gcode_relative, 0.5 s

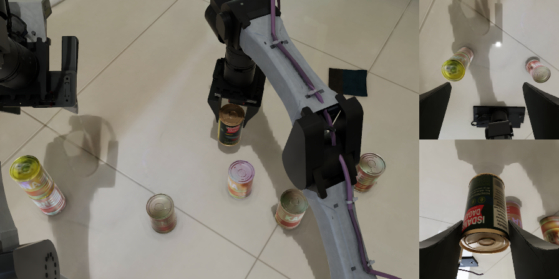R 391 -21 120, 5 2 -100, -21 -98 -3, 52. L 280 278 304, 49 0 -87, 2 -100 1, 87. Camera -102 21 806, 54 0 -84, 1 -100 0

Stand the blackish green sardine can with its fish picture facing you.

T1 G91 G1 X0.7 Y0.8 Z-19.6 A-1.3 B2.3 C-3.2 S11.7
